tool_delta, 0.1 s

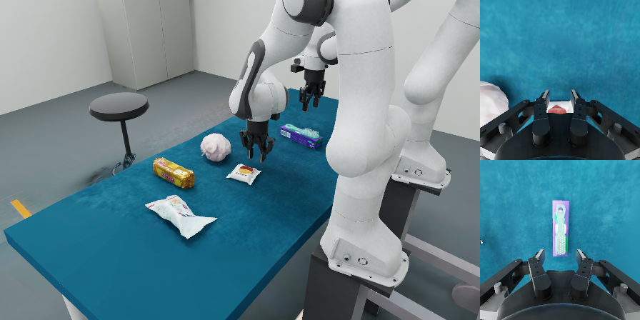R 276 546 1300, 0 100 0, 71 0 71, 60. L 59 660 1112, -1 100 1, 84 1 -54, 39. Camera 712, 0 52 85, 100 0 0

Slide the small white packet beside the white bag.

R500500500500500500501 L504492518499500499501
